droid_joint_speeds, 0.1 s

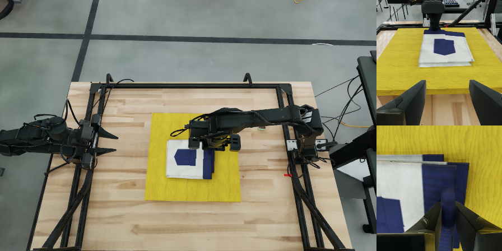R joints -1 111 99 -71 0 92, 0 -68 153, 1 11 -99, -3 -99 -11, 12. L joints -3 2 25 -42 -1 -1, -9 281 229, -4 -95 -32, -100 4 0, 41. Camera -306 15 1041, 41 0 -91, 0 -100 0

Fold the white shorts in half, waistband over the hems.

[0.00, 0.10, 0.02, -0.01, 0.00, 0.00, 1.00, 0.00, 0.00, 0.00, 0.00, 0.00, 0.00, 0.49]
